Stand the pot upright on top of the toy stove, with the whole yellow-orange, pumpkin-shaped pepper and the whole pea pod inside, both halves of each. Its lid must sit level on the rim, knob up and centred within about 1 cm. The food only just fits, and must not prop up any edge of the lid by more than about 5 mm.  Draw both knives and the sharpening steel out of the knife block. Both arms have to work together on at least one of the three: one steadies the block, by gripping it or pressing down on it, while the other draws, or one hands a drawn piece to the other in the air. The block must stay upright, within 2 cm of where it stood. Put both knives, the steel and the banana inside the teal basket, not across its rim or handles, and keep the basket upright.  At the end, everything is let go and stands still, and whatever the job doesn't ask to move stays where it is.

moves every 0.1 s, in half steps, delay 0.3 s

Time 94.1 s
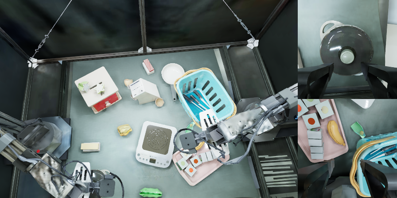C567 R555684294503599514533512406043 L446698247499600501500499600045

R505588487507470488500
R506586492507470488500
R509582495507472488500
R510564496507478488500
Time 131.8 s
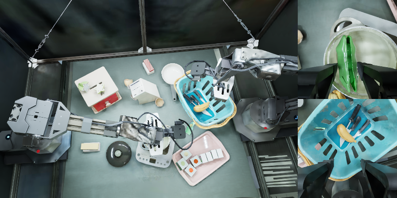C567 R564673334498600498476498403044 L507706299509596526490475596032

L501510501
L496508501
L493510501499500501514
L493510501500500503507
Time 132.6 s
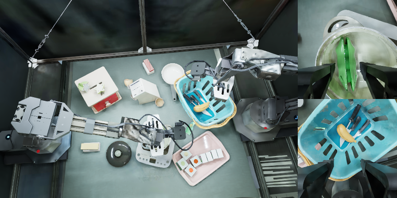C567 R564673334498600498476498403044 L508710299511596525490476596040

L492508500
L492508500
L492506500
L500484494500502497500
L513458491499502490500
L512444489499502490500
L510432485499502490500
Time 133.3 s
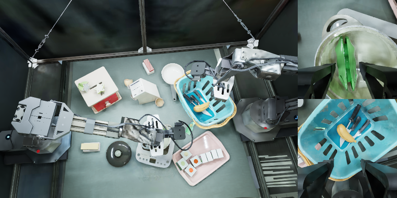C567 R564673334498600498476498403044 L508710299511596525490476596039

L512416483498502489500
L512404483499502487500
L483416494496498493500
L453432500493494501500
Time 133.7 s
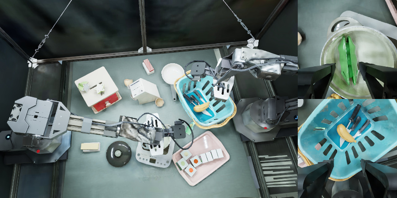C567 R564673334498600498476498403044 L508704299512596525488476596039

L433446505490492507500
L446464510493492507500
L443478515491490503525
L430490516489488502525
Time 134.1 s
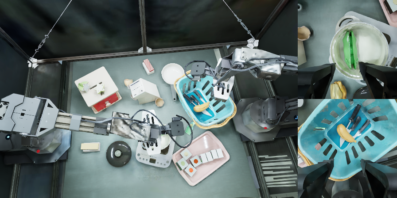C567 R564673334498600498476498403044 L502693298510597523485479597039

L420492517486486500514
L449492512490488498500
L447502511490488498500
L439512511489486500500
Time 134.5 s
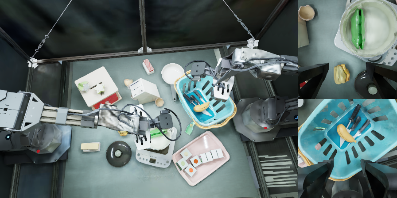C567 R564673334498600498476498403044 L490691301505598518479484596063

L429516515487484498500
L443536512487484501500
L462548506489486502500
L474552502490488501500
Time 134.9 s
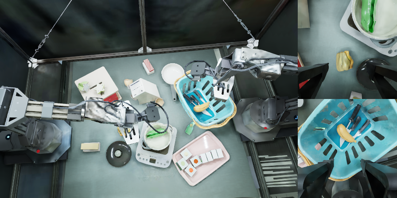C567 R564673334498600498476498403044 L479693304504599512471490595063

L482546501491490503500
L486538500493494501500
L490534501494494503500
L494532500496494501500
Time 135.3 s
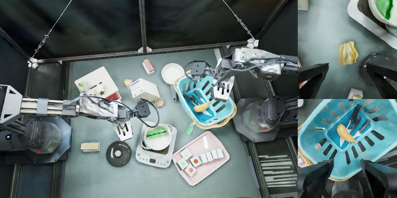C567 R564673334498600498476498403044 L474700305502600507465494593063

L496530498496496501500
L496526498
L496524498497496503500
L497522500
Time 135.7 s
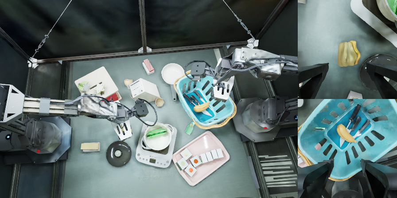C567 R564673334498600498476498403044 L473705305502600504461497592063

L496518498
L499508499
L500502497
hold
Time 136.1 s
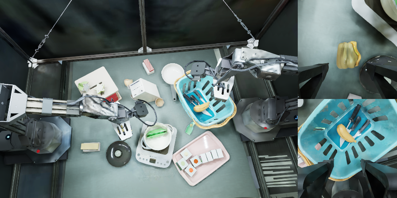C567 R564673334498600498476498403044 L472708305502600503460498592063

hold
L504502499
L504502499
L504502499
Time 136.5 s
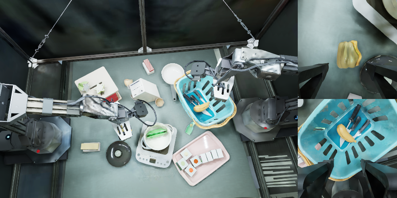C567 R564673334498600498476498403044 L472708305501600503460497591063

L504500499
L504500499
L504500499
L504500499
L504500499
L504500499
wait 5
L490516498497500506500
L480532497497500508500
L480540499497500508500
L482546501498500507500
L486546500
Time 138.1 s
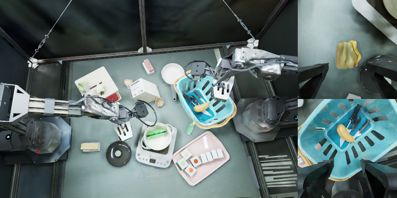C567 R564673334498600498476498403044 L472710304499600502459498591063

L490544501
L497530503500502497500
L503518503500502494500
L501508501
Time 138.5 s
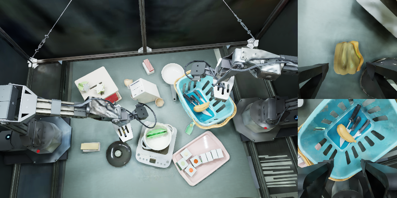C567 R564673334498600498476498403044 L471716304497600501459498591063

L494508503
L490506501500500500468
L490506501500500503468
L487506501500500503480
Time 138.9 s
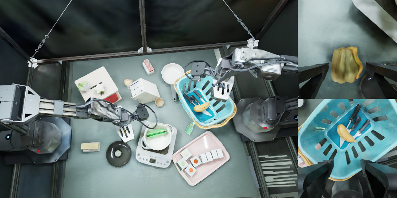C567 R564673334498600498476498403044 L473718304501600502459499591063

L487506501500500503481
L490504501500500503481
L503482503502500496490
L515460505500500489490
L527432505500500486490
L531412504500500486490
L534410487493496496490
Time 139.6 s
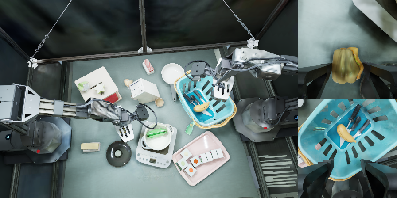C567 R564673334498600498476498403044 L473717304502600502459499591050

L539414469483494502490
L558412462480492499490
L572412463480492494490
L583418463480490491490
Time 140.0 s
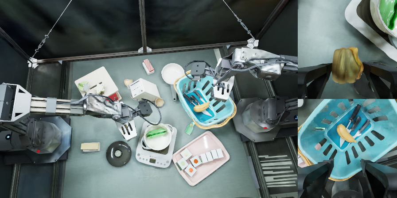C567 R564673334498600498476498403044 L480703303505600498457504590050

L589422461479490489490
L582450462482494489490
L569474466486496491490
L556490472489496491490
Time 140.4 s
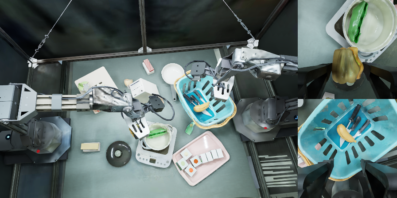C567 R564673334498600498476498403044 L492690298509599488452515586050

L546490479490498493490
L530492485495498494490
L525494485496498496490
L522498485496500496490
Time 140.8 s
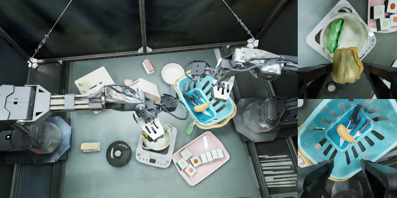C567 R564673334498600498476498403044 L503687293514597480449524582050

L522498485496500496490
L519496488497500494490
L517496489497500494490
L516496488496500496490
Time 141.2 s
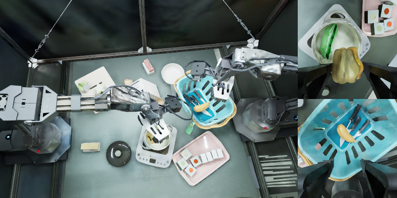C567 R564673334498600498476498403044 L508688291515596477448527581050

L512494489
L504496493
L502500496
hold
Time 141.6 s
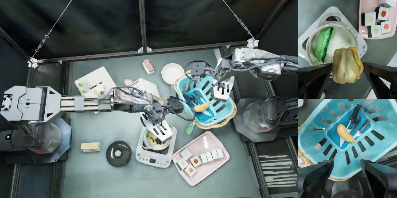C567 R564673334498600498476498403044 L510689290516596476447529580050

L497498494
L496498496
L496500496
L496500496
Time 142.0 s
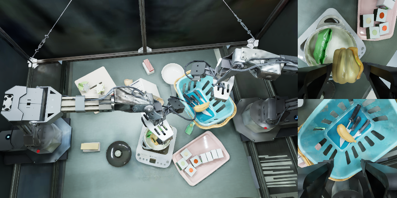C567 R564673334498600498476498403044 L511688290518595476447530579050

L495498494
L495498494
L495500494
L495500494
L495500494
L496498496
L499494499
L500492497
L500492497
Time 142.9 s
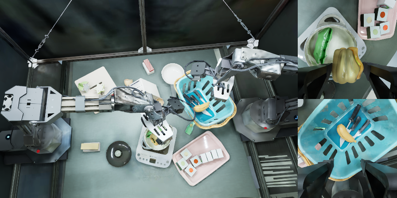C567 R564673334498600498476498403044 L511689290517595475447530579050

L500492497
L500492497
L500492497
L500492500
L500492500
L500494500
L500494500
L500494500
L500494500
L500494500
L500496500
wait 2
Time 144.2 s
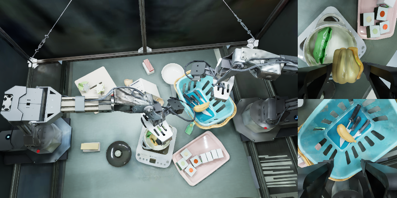C567 R564673334498600498476498403044 L510689290517595475448530580050

hold
L500520500500500503490
L500538500500500508490
L499550499498500510490
L497560497500500511490
L496558501500500508490
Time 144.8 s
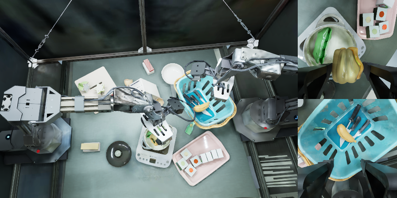C567 R564673334498600498476498403044 L511689290518595475448530580050

L493556498500502508490
L494554500498500507490
L494554500500500506490
L497554500
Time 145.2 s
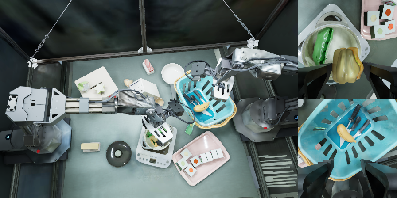C567 R564673334498600498476498403044 L510696290515596475448529580050

L497554500
L501542499500500503490
L507530502500498500490
L504522502
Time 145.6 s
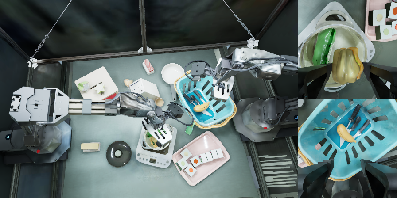C567 R564673334498600498476498403044 L510701290514596475448528580050

L500522500
L496522498498500504514
L496522498498500504505
L497520500
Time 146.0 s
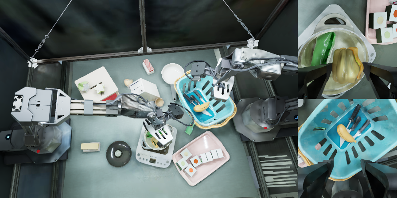C567 R564673334498600498476498403044 L512703290517596476448529580050

L494520500500500506500
L496520501
L494520500500500506500
L494520500500500506500
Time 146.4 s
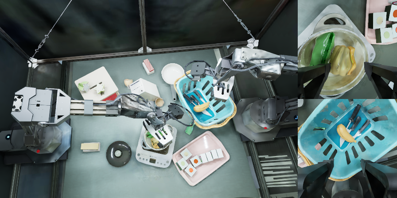C567 R564673334498600498476498403044 L512703290517595475448530580055

L494520500
L494520500
L504494504500500500500
L512470507500500494500
L512444510500500492500
L510422510502500490500
L477442502504502499500
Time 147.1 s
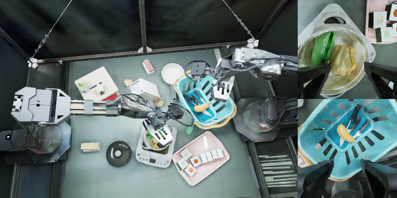C567 R564673334498600498476498403044 L512702290516595475448530580055

L446472495510506507500
L424498486511508515500
L435508484508506514500
L436508481510506510491
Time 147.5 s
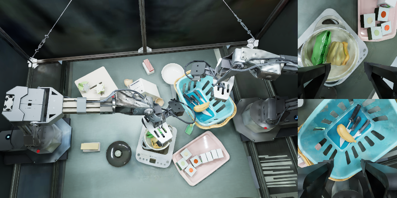C567 R564673334498600498476498403044 L509692290518596477451529582055

L426510482511508509491
L419510480512508507495
L437512482508506506500
L440522485511508506500
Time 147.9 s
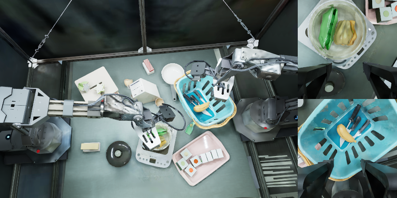C567 R564673334498600498476498403044 L497692287511598482454521586047

L433534486512508507500
L426540485514508509500
L441536487510508507500
L448546488510508507500
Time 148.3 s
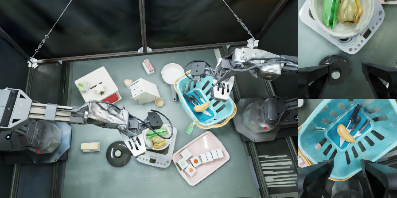C567 R564673334498600498476498403044 L485693283508599488459514590047

L448560491512506507500
L448566491512506507500
L455558490510508507500
L468554497510506507500
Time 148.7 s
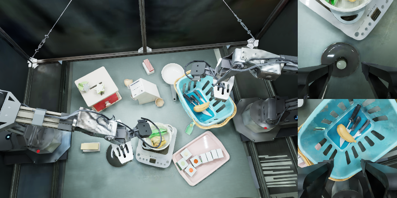C567 R564673334498600498476498403044 L475699281505600494464508593047

L479550501508502506500
L483548502507502507500
L486546502505502509500
L487544504504500510500
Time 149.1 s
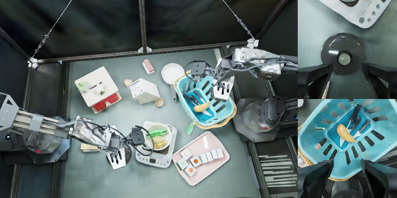C567 R564673334498600498476498403044 L470706279504600498468503595047

L487540504505500509500
L487534504505500509500
L490524504504500507500
L493516504503498506500
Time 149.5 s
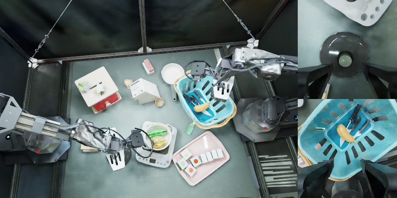C567 R564673334498600498476498403044 L469710279504600500470501595047

L494510505501496504500
L494508505503498506500
L494508505503498506500
L496508504
L500508503
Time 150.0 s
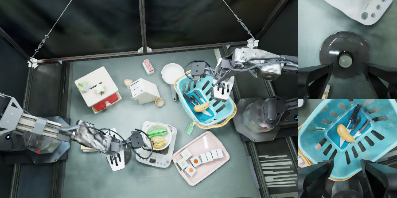C567 R564673334498600498476498403044 L468711278503600501470500595047

L500508503
L501508504
L501508504
L500508503
L500508503
L500508503
L500508503
L500508503
L500508503
L501508501
L501506501
L501506501
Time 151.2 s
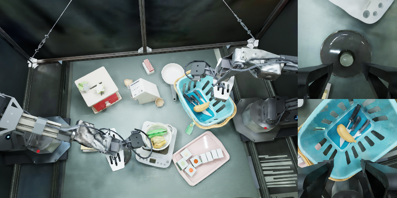C567 R564673334498600498476498403044 L468711279502600501470499595047

L500504500
L500504500
L501504501
L501504501
L500504500
L500504500
L500504500
L500504500
L500504500
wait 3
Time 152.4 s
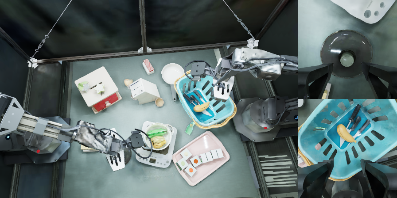C567 R564673334498600498476498403044 L468711279501600502470499595047

hold
L489518502500500506500
L477534505501500510500
L479544504501500510500
L483548502500500506500
L496534501499500499500
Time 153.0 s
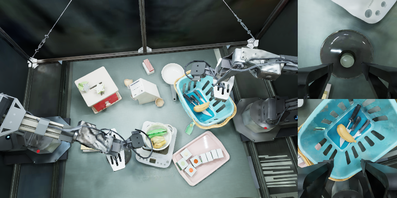C567 R564673334498600498476498403044 L468713279500600502469498595047

L506520500497500494500
L503510500
L494506503
L490506504501500501466
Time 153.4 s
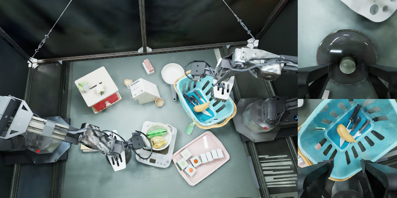C567 R564673334498600498476498403044 L468718279499600502469498595047

L490506504500500503466
L487506504500500503479
L487506504500500503489
L487506504500500503489
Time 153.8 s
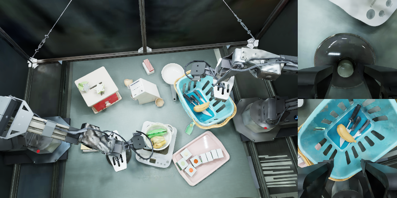C567 R564673334498600498476498403044 L469719278502600501469499595029

L487506504500500503489
L507478502500500494490
L524450499498500486490
L530422502498500489490
L531404507497498491490
L526390516500498500490
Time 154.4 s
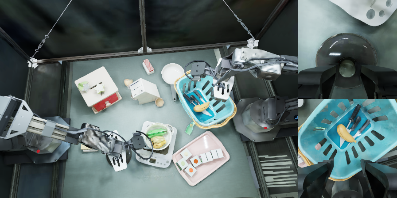C567 R564673334498600498476498403044 L469718278502600501469500595025

L525380526501500507490
L543384531501500507490
L561392533
L574426535
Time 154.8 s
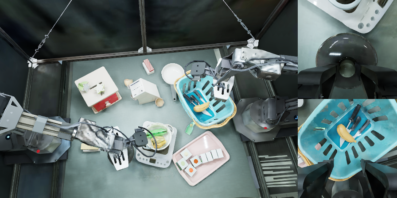C567 R564673334498600498476498403044 L474701280502600501469499595025

L577452535
L578466534
L580480532
L580494532
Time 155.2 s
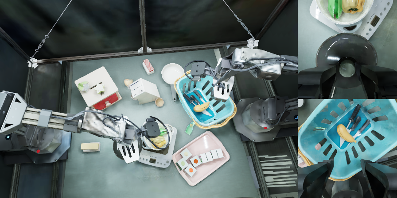C567 R564673334498600498476498403044 L485687285500600502469499595025

L579500535
L553496524
L546496520
L549496517
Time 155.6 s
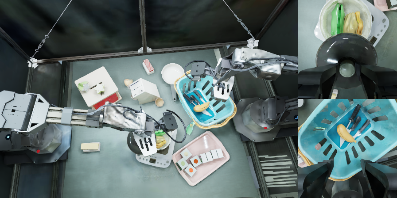C567 R564673334498600498476498403044 L499687290500600501469499595025

L550498516500500494490
L543496517500498494490
L529492514
L517498512
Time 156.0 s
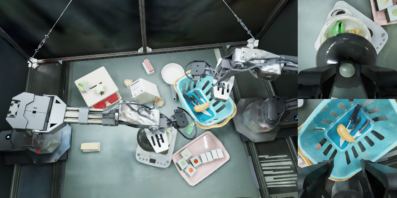C567 R564673334498600498476498403044 L507689292500600501469499595025

L508502512
L507504513500500497490
L504504513
L501508513501500501490
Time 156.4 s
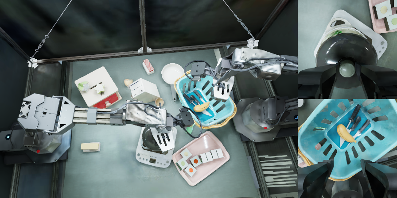C567 R564673334498600498476498403044 L510690293501600501469499595025

L500506511
L500504508
L500502508
L498500507
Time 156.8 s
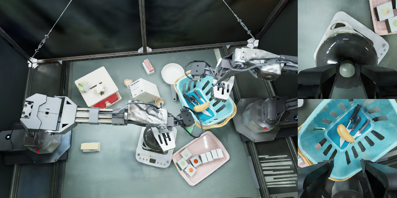C567 R564673334498600498476498403044 L510693294500600502469498595025

L498498507
L498496507
L498496507
L498494507
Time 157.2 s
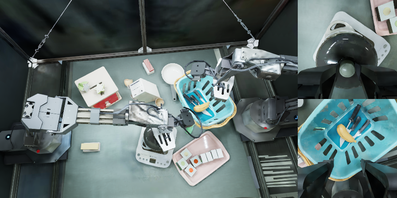C567 R564673334498600498476498403044 L511693294500600502469498595025

L500494506
L498494504
L499494501
L501494501
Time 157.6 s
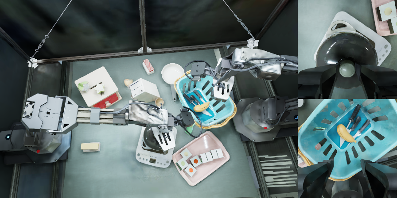C567 R564673334498600498476498403044 L511694295500600502469498595025

L501492501
L501492501
L501492501
L501492501
L501492501
L501492501
L501494501
L501494501
L501494501
L500494500
L500494500
L500494500
L500494500
L500494500
L500494500
L500494500
L503502500
L503508500
L503512500
L500516500
